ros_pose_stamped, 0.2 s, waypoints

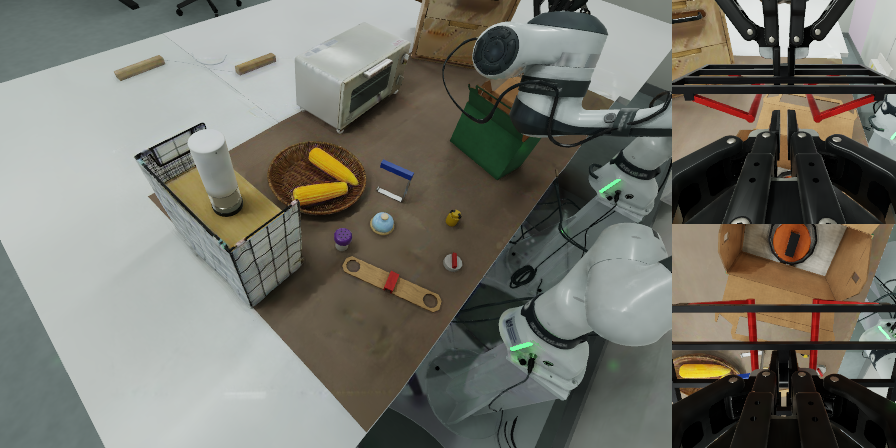R 416 10 364, -2 35 -94, -100 -5 0, 9. L 412 78 359, 5 -94 -34, -100 -5 0, 8. Camera 241 956 716, 35 -45 -82, -73 -68 6
right_pose: {position: {x: 0.4160, y: 0.0099, z: 0.3636}, orientation: {x: -0.715, y: 0.677, z: 0.127, w: 0.121}}
right_gripper: {position: 0.0090}
left_pose: {position: {x: 0.4125, y: 0.0783, z: 0.3591}, orientation: {x: 0.594, y: -0.564, z: 0.417, w: 0.393}}
left_gripper: {position: 0.0078}

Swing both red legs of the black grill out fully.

right_pose: {position: {x: 0.4189, y: 0.0103, z: 0.3644}, orientation: {x: -0.715, y: 0.677, z: 0.125, w: 0.120}}
right_gripper: {position: 0.0000}
left_pose: {position: {x: 0.4146, y: 0.0769, z: 0.3581}, orientation: {x: 0.592, y: -0.566, z: 0.414, w: 0.396}}
left_gripper: {position: 0.0081}
